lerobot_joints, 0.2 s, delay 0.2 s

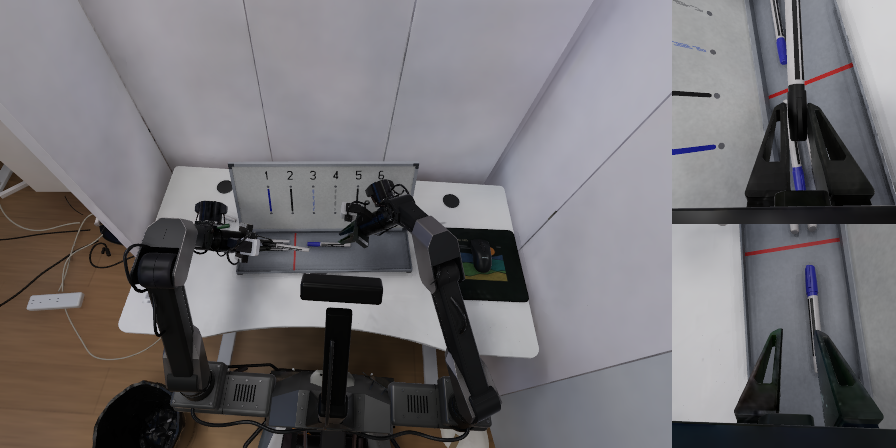R joints 27 144 -126 46 38 -53, 413 3 109, -7 72 -69, 99 -2 -12, 24. L joints 3 111 -53 1 -52 101, 361 216 124, 29 -77 -57, -85 8 -53, 14. Camera -109 5 1059, 51 2 -86, 8 -100 3
{"right_j1.pos": 27.0, "right_j2.pos": 143.6, "right_j3.pos": -126.1, "right_j4.pos": 46.3, "right_j5.pos": 38.4, "right_j6.pos": -52.6, "right_grip.pos": 26, "left_j1.pos": 2.7, "left_j2.pos": 111.1, "left_j3.pos": -53.1, "left_j4.pos": 1.4, "left_j5.pos": -52.0, "left_j6.pos": 100.6, "left_grip.pos": 16}

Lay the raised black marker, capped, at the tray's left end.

{"right_j1.pos": 27.0, "right_j2.pos": 146.1, "right_j3.pos": -119.6, "right_j4.pos": 34.4, "right_j5.pos": 35.5, "right_j6.pos": -62.5, "right_grip.pos": 27, "left_j1.pos": 11.2, "left_j2.pos": 125.3, "left_j3.pos": -74.1, "left_j4.pos": 34.6, "left_j5.pos": -47.0, "left_j6.pos": 102.8, "left_grip.pos": 0}
